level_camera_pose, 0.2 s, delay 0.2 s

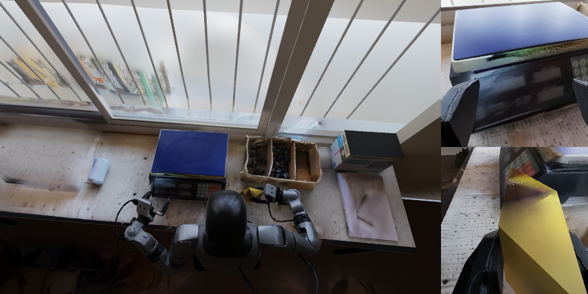R 142 1010 292, -94 30 15, 15 -1 99, 38. L -252 943 264, 36 27 89, 93 -3 -37, 80. Camera 1112, 0 89 47, 100 0 0
R536753323406530515515499599038 L437736316536527589593497463080

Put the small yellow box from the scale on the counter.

R538760321406530514515502599022
